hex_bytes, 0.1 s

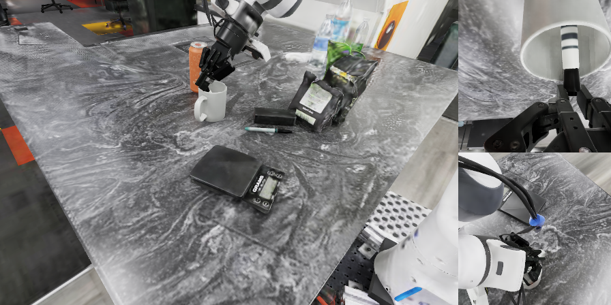R -53 303 633, -52 78 -34, 54 0 -84, 17. Camera 420, 4 65 76, 100 -6 0

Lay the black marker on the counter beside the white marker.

78C7FC785800800800FFF
